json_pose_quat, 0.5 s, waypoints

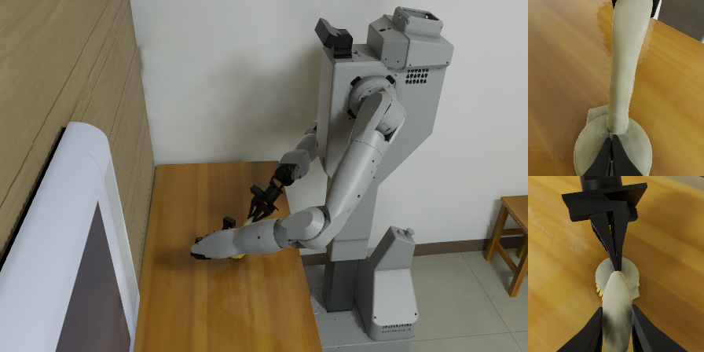R 409 96 127, 67 48 -57, 58 -81 0, 21. L 481 148 60, -57 -64 -51, -74 67 -1, 2. Camera 536 1577 1343, -10 -82 -56, -99 12 0
{"right": {"position": [0.409, 0.096, 0.127], "rotation": [0.141, -0.843, -0.273, -0.441], "gripper": 0.021}, "left": {"position": [0.481, 0.148, 0.060], "rotation": [0.449, 0.350, -0.796, 0.207], "gripper": 0.002}}

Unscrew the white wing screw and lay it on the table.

{"right": {"position": [0.410, 0.094, 0.125], "rotation": [0.144, -0.844, -0.273, -0.439], "gripper": 0.000}, "left": {"position": [0.478, 0.149, 0.052], "rotation": [0.401, 0.499, -0.712, 0.288], "gripper": 0.000}}
